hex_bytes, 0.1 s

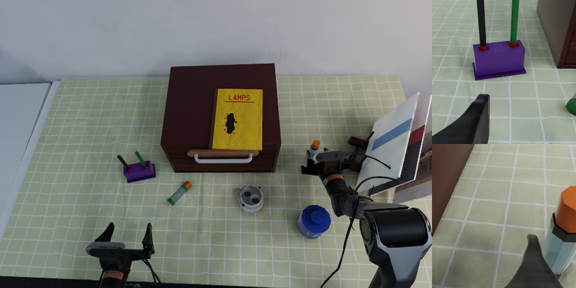R 256 877 432, -9 45 89, 100 0 10, 49. L -299 799 186, 4 30 95, 100 0 -4, 100. Camera 945, -7 88 48, 100 8 0

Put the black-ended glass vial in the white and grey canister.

7FF7FA84C7DF7F8814807800800800800800800000
